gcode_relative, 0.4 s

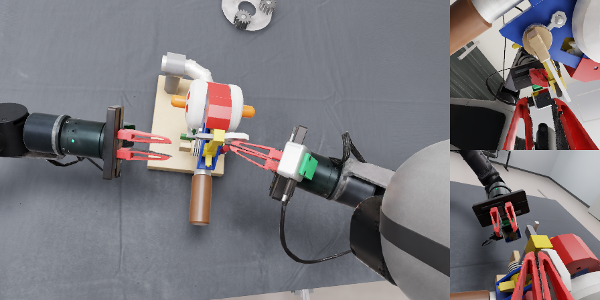R 308 49 245, 44 88 -18, 87 -37 33, 0. L 326 159 198, -18 -97 13, 86 -9 51, 17. Camera 153 198 700, 31 -25 -92, -10 -97 24

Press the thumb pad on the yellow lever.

T1 G91 G1 X3.0 Y-0.1 Z0.7 A0.3 B0.0 C0.3 S0.0
T2 G91 G1 X0.0 Y0.0 Z0.0 A0.0 B0.0 C0.0 S17.5
